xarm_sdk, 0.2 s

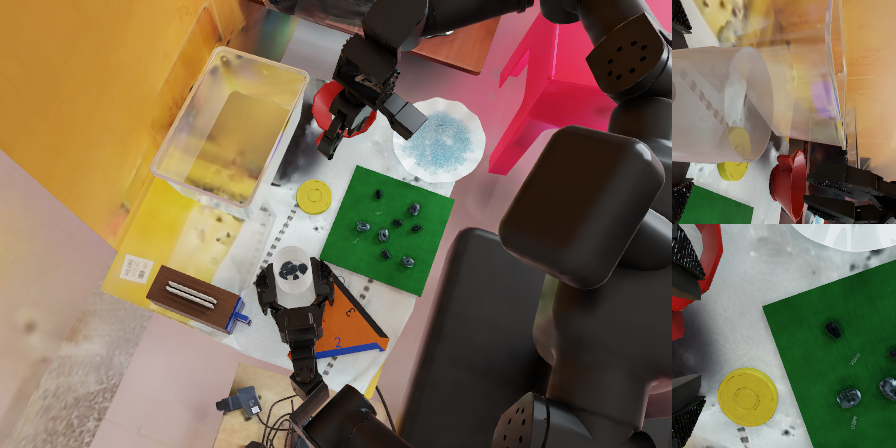R 424 -235 92, 13 20 -97, 32 92 23, 59. L 442 7 40, 45 -87 -21, -89 -46 0, 71. Camera 252 300 1317, 10 -29 -95, -95 -32 0
right.set_servo_cartesian([423.9, -235.0, 91.7, 166.6, 3.0, 159.9])
right.set_gripper_position(610)
left.set_servo_cartesian([441.7, 6.7, 40.1, -179.0, -77.9, -63.5])
left.set_gripper_position(732)

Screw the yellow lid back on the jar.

right.set_servo_cartesian([433.8, -210.4, 92.2, 169.9, 3.0, 163.7])
right.set_gripper_position(739)
left.set_servo_cartesian([441.7, 6.7, 40.1, -179.1, -77.8, -63.5])
left.set_gripper_position(302)
